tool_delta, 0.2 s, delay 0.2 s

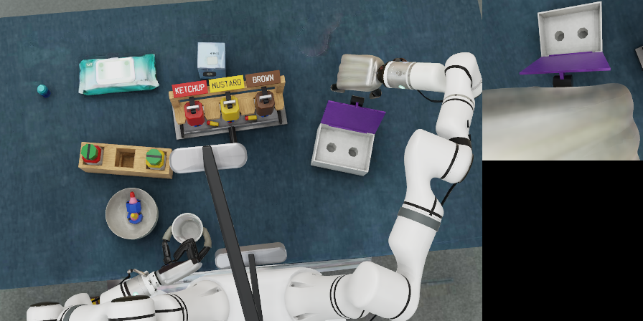R 280 1383 429, 14 94 -30, -94 22 26, 60, tips -21 87 129, -33 141 146, -32 81 87, -42 81 67, -56 83 54. L -134 1475 103, 4 34 94, 100 0 -4, 69, tips -2 83 133, 11 147 146, 18 80 84, 35 78 77, 50 82 63. Camera 1569, 0 98 19, 100 0 0

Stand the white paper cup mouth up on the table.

R500500500500500500498t500500500i500500500 L489501503500500500481t500500500
